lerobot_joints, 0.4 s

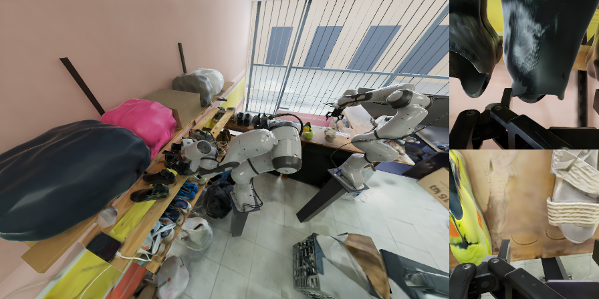R joints -79 18 60 -116 -19 124 -151, 539 -693 216, 0 0 -100, -64 -77 0, 89. L joints 46 -43 33 -169 -4 178 22, 153 919 334, 48 61 -63, -84 53 -13, 89. Camera -481 698 968, 72 -13 -69, -18 -98 0
{"right_j1.pos": -78.9, "right_j2.pos": 18.2, "right_j3.pos": 60.3, "right_j4.pos": -115.9, "right_j5.pos": -18.8, "right_j6.pos": 123.7, "right_j7.pos": -150.7, "right_grip.pos": 100, "left_j1.pos": 45.8, "left_j2.pos": -42.8, "left_j3.pos": 32.5, "left_j4.pos": -169.2, "left_j5.pos": -4.1, "left_j6.pos": 178.2, "left_j7.pos": 22.0, "left_grip.pos": 100}

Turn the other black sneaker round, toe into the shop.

{"right_j1.pos": -78.9, "right_j2.pos": 18.2, "right_j3.pos": 60.3, "right_j4.pos": -115.9, "right_j5.pos": -18.8, "right_j6.pos": 123.7, "right_j7.pos": -150.7, "right_grip.pos": 100, "left_j1.pos": 76.6, "left_j2.pos": -58.0, "left_j3.pos": 12.5, "left_j4.pos": -171.4, "left_j5.pos": 3.2, "left_j6.pos": 148.7, "left_j7.pos": 12.3, "left_grip.pos": 100}
